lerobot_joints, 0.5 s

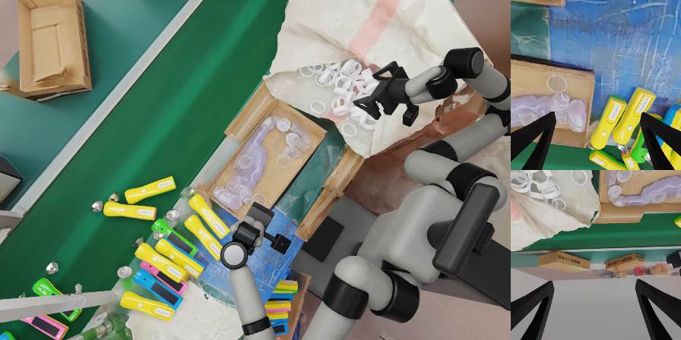R joints 51 79 120 -137 24 -66 -91, 276 -259 389, 65 -3 -76, 5 100 1, 89. L joints -18 74 -19 -135 -24 -48 -86, 333 188 173, 0 -1 -100, -7 100 -1, 89. Camera 287 244 1298, 12 -18 -98, -83 -55 0
{"right_j1.pos": 50.7, "right_j2.pos": 78.9, "right_j3.pos": 120.3, "right_j4.pos": -136.5, "right_j5.pos": 24.0, "right_j6.pos": -65.9, "right_j7.pos": -91.4, "right_grip.pos": 99, "left_j1.pos": -18.3, "left_j2.pos": 74.4, "left_j3.pos": -19.1, "left_j4.pos": -135.0, "left_j5.pos": -24.4, "left_j6.pos": -48.0, "left_j7.pos": -86.5, "left_grip.pos": 99}

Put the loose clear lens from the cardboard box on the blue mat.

{"right_j1.pos": 50.7, "right_j2.pos": 78.9, "right_j3.pos": 120.3, "right_j4.pos": -136.5, "right_j5.pos": 24.0, "right_j6.pos": -65.9, "right_j7.pos": -91.4, "right_grip.pos": 99, "left_j1.pos": -23.6, "left_j2.pos": 47.1, "left_j3.pos": -34.3, "left_j4.pos": -115.9, "left_j5.pos": -41.6, "left_j6.pos": -51.2, "left_j7.pos": -90.3, "left_grip.pos": 99}
